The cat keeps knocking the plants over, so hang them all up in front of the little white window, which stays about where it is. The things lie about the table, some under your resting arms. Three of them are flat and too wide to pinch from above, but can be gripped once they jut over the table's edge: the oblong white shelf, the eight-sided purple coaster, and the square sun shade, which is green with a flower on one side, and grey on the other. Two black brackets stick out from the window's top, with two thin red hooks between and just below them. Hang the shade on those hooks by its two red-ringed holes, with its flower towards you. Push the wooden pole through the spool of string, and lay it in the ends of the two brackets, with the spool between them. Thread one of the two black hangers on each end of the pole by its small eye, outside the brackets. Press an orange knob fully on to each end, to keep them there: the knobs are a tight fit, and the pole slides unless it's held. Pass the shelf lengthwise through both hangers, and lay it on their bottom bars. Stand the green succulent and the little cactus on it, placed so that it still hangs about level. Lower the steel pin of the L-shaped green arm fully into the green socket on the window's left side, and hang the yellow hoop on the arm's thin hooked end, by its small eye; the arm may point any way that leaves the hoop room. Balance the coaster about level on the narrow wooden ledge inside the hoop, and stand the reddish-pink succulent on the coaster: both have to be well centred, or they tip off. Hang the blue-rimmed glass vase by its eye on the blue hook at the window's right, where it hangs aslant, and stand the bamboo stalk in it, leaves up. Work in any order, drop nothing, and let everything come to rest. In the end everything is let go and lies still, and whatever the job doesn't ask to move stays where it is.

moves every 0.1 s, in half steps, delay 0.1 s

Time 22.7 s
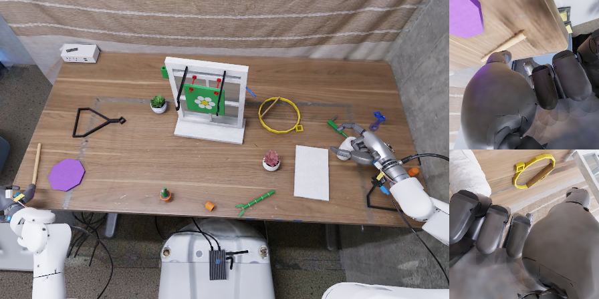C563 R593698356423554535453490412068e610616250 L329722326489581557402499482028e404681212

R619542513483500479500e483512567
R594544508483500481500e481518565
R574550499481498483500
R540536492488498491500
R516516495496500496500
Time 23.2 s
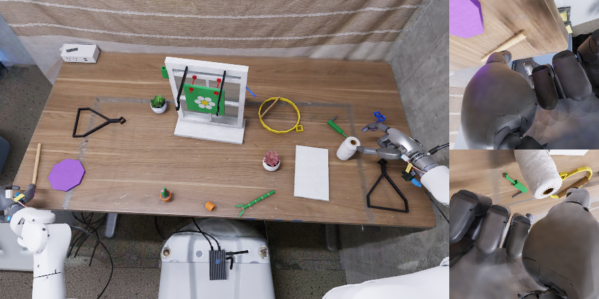C563 R614706359431567528451486414069e607619261 L329722326489581557402499482028e404681212

R500506496
hold
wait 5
R496530498
R492560498
R486584493
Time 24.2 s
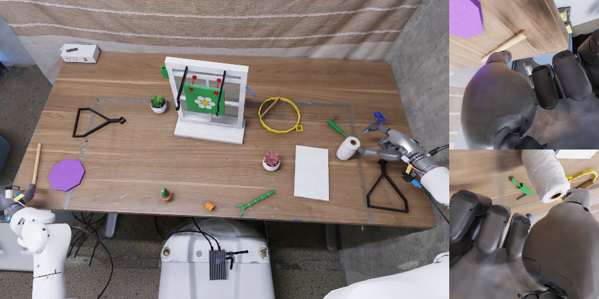C563 R613710359431566529450486414069e605624263 L329722326489581557402499482028e404681212

R488588491
R491562488
R491554488
R494552496498498498500
R478548501
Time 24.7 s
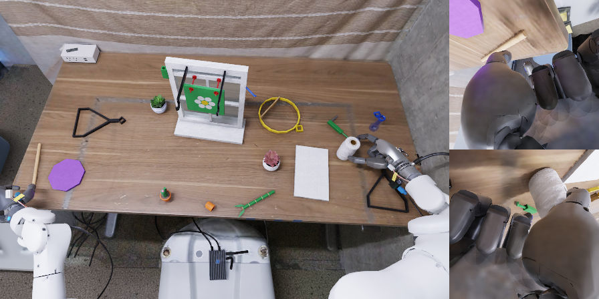C563 R611725359431567528451485414069e599639267 L329722326489581557402499482028e404681212

R472538503
R484512509500500500485
R490498506500500500485e510482502
R498496504500500500460e512482499
R500490508502502502460
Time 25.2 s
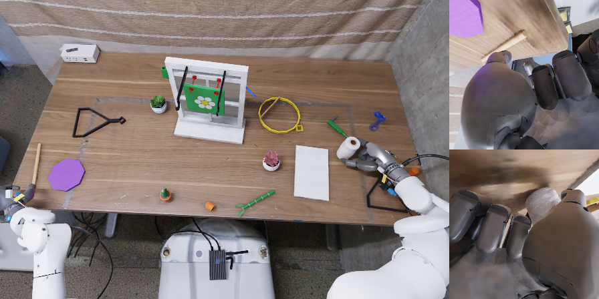C563 R608730359432568526452484414048e596643268 L329722326489581557402499482028e404681212

R500492508502502502460
R500496502500500500460
R500496502500500500460
R500476502
R500456502
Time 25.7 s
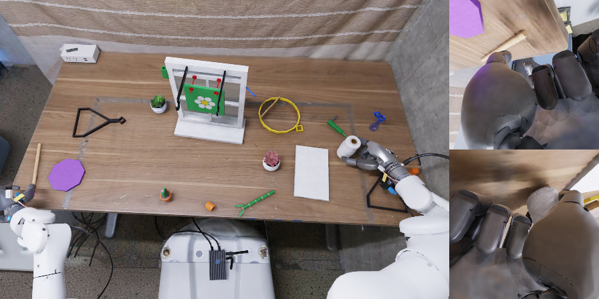C563 R607729359432568526451484414048e598639267 L329722326489581557402499482028e404681212

R500440506
R498438510
R496460508
R498480508
R498496502
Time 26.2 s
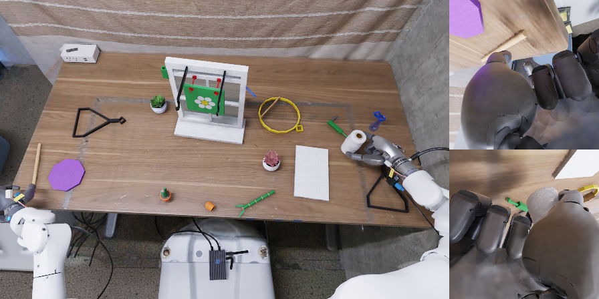C563 R608719360432568527451485414048e603629265 L329722326489581557402499482028e404681212

hold
hold
R462488500515496517490
R426476501528492535490
R397478489528488545490
R389482477528488547490
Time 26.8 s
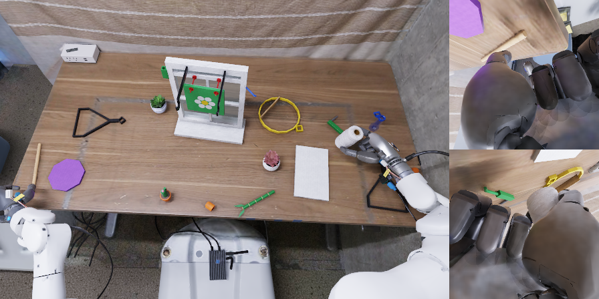C563 R596712361418547533457489410048e599639265 L329722326489581557402499482028e404681212

R391472475526490545490
R393466475524492543490e480562461
R399446479522494543490
R397428481526496545490
R395422477524494545490
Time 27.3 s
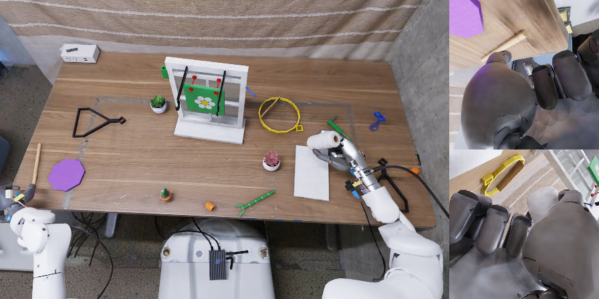C563 R567702355405508530469494405048e593656258 L329722326489581557402499482028e404681212

R399424475520496543490
R399424473516494539490
R394424469514492537490
R394422467512492535490e492522462
R394422467510494536490e486530459
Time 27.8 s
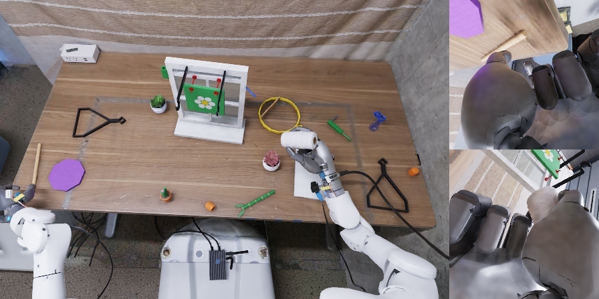C563 R541685348406473523477498403048e591662251 L329722326489581557402499482028e404681212

R400418467508496536490
R402418466506494534490
R398418465505492532490
R396418467503492530490e468536467
R396418469499494530490e462538466
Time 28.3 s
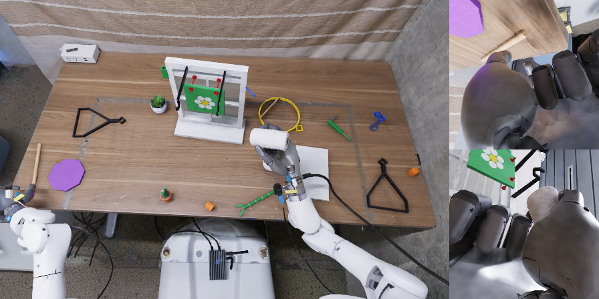C563 R515666340416448517483496402048e587669244 L329722326489581557402499482028e404681212

R400416467497494530490
R399416471495492528490
R397418475493492528490
R391420483485492529490
R387424489479490529490
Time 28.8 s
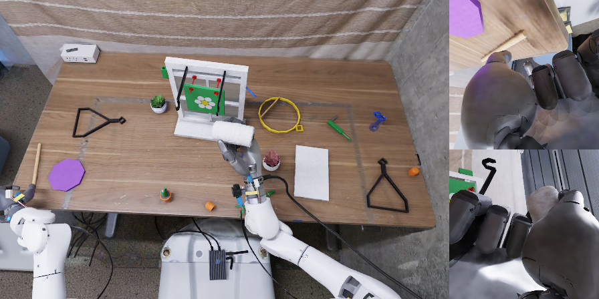C563 R489647335429431517490486402048e575677240 L329722326489581557402499482028e404681212

R393440517467490528490e426534497
R398456545455490526490e422530510
R435492575451492518490
R466520594452492510490
R494532588464494502490
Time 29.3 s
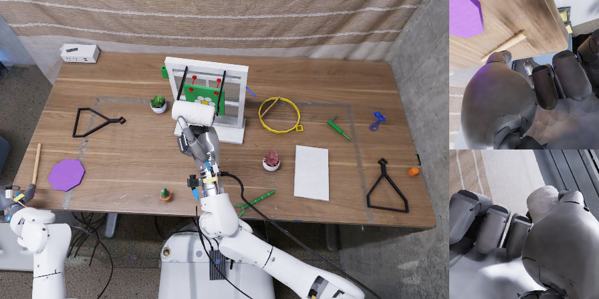C563 R469645350440432542502447415048e562683243 L329722326489581557402499482028e404681212

R505520570478496499490
R508506540490500498490e499498514
R505496514e494502500
R502494502
hold
